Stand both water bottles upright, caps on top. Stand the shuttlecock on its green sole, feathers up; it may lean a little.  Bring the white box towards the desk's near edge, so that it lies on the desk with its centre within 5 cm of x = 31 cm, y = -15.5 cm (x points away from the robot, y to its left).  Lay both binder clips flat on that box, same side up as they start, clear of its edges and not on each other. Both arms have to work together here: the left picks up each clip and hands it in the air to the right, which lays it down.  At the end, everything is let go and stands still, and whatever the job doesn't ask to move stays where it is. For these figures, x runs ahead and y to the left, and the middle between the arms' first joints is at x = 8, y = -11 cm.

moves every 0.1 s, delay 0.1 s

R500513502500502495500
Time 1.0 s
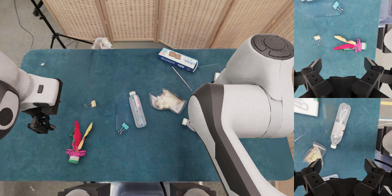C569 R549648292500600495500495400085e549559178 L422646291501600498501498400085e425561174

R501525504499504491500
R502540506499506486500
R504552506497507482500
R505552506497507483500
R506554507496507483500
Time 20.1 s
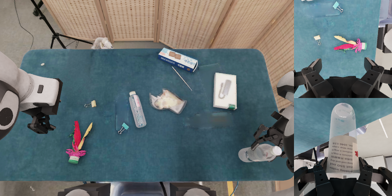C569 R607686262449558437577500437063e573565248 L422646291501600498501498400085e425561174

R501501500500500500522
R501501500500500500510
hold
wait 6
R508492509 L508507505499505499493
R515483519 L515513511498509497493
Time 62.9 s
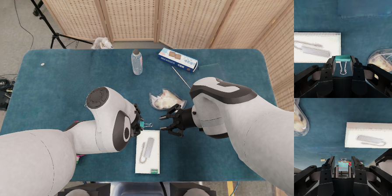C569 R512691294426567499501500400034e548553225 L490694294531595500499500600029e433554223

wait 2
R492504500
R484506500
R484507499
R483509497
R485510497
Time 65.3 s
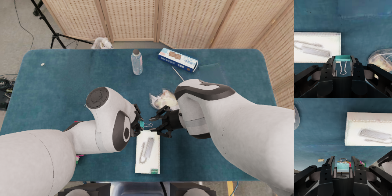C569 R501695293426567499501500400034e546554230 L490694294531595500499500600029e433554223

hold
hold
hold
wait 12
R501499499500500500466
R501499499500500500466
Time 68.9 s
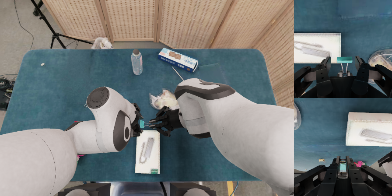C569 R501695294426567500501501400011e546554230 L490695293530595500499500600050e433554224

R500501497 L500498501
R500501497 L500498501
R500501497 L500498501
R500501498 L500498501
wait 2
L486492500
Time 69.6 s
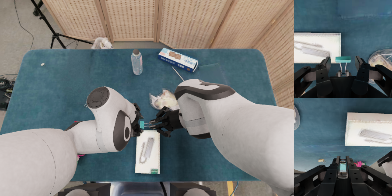C569 R501695293426567499501500400011e546554230 L490694294531595500499500600050e432554223

L472486500
L470485499
R500500496500497499490 L460482497
R500501492500494499490 L454480495500500500500
R500500489500492498490 L449480494
R499500491500494499490 L459483492
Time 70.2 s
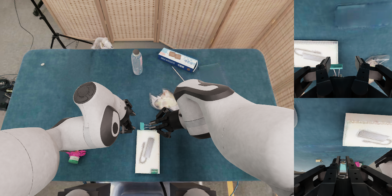C569 R501696291426568495507500400011e546554230 L479691297530595501497500600050e428553220

R499500489501492498490 L461492499500499503500
R499500485501490498490 L463500507499497506500
R499501481502487498490 L460508514498496508500
R498500485502490498490 L468508512498495507500
R497500484502489498490 L467512517497494507500
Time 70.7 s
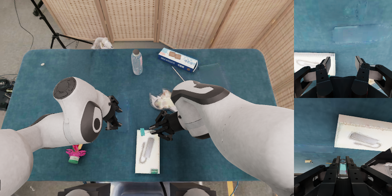C569 R502697286429569486518499402011e546554230 L465689301527596502495499600050e424552217

R497501482503487498490 L466515521497494508500
R496502479503485497490 L462518527496493510500
R496502484503488498490 L469517523497494509500
R495503483503487498490 L468518524497493509500
R496503482504486498490 L467519525497493509500
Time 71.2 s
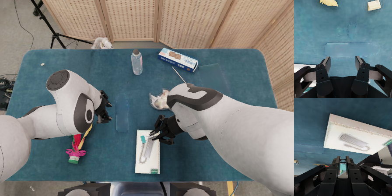C569 R502698280434571476532498405011e545554229 L454693308520598502490500599050e425553223

R496504480504485498490 L462519528497492510500
R496503484504488498490 L469516524498494508500
R495504483503487498490 L467516525498493509500
R496505482504486498490 L466517526498493509500
R496506481504484498490 L462518529498492510500
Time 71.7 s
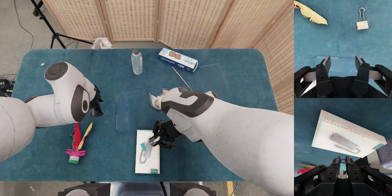C569 R502700273441573466548499412011e544554229 L442698317511599502482500598050e428556233

R496505485503487498490 L469516524498494509500
R496509481503486498490 L468516524498494509500
R497511479504486498490 L470516522498494508500
R497513477504485498490 L471514522498494508500
R497512483504489498490 L478511516498495507500
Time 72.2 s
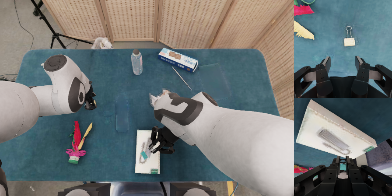C569 R502702265448574458561498421011e543554229 L431702325504600501477500597050e429558241

R498515487503493498490 L486508510498496505500
R498516491503495499490 L493505504499497504500
R498518492503497499490 L495503501499498503500
R497518493503498500490 L496502500499498503500
R495519496 L496502500499498503500
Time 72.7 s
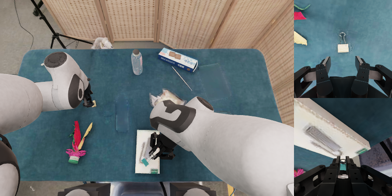C569 R503704261451576457565498424011e542554229 L430703327502600501476500597050e430560244

R494520499 L496502500499498502500
R493520501 L497502500
R493521502 L498501501
R492520502
R491517503
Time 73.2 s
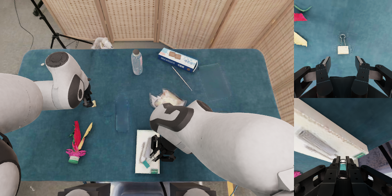C569 R504708259451576457565498424011e542555232 L429703327500600500474500597050e430560244

R491514504
R490511506
R490510507
R490509507
R490509507
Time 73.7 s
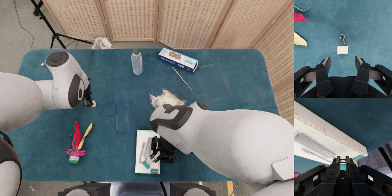C569 R503709259451576457565498424011e542556235 L429703327500600500474500597050e430560245

R491509505
R494507503
R497505502
R499502502
hold
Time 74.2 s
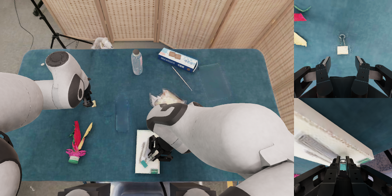C569 R501712260451576457565499424011e541557238 L429703327500600500474500597050e430560245

R501498501
R501497501
R501497501
R501497501
R501497501
R501497501
R501497500
R501497500
R501498500
R502498500
R502498500
R502498499
R502499498
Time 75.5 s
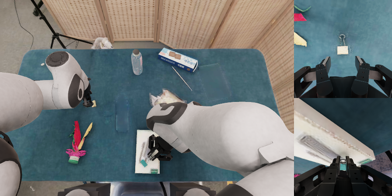C569 R501711261451576458565500424011e541557238 L429703327500600500474500597050e430560245

R501499497
R501500497
R501500497
R501500497
R501499498
hold
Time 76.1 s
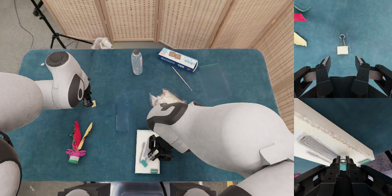C569 R501711261451576458565500424011e541557238 L429703327500600500474500597050e430560245

hold
hold
hold
hold
hold
R500500499499500500523
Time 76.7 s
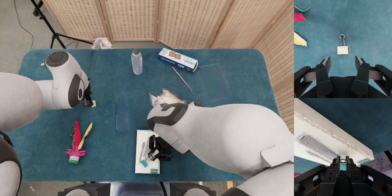C569 R501711261451576458565500424011e541557237 L429703327500600500474500597050e430560245

R500500500499500500523
R500500500500500500523
R500501500500500500513
hold
hold
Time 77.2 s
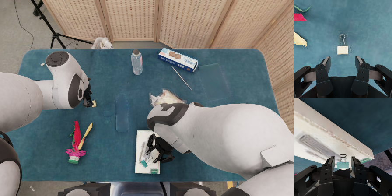C569 R501711260451576458565500424034e541556236 L429703327500600500474500597050e430560245

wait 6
R501491502 L500510499
R503481503 L500519499
R505470505 L499527499
R507463506 L499532501
R509463505 L499533503
R508471502 L499527504
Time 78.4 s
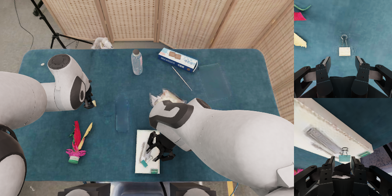C569 R502703263449575458565501424034e542555230 L429709326500600499474501597050e431561248

R508476499 L499523505
R508481498500499497500 L499518506
R508484498499499497500 L499516508
R507486499 L499515508
R506488500 L499514508
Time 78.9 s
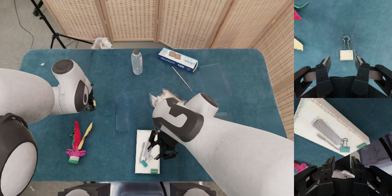C569 R503696263450576458565502424034e543553220 L429713325500600498474502597050e432564252

R506491499 L499515508
R505494499 L499517509
R505496498 L499518509
R504497498 L498516509
R504498498 L498514509
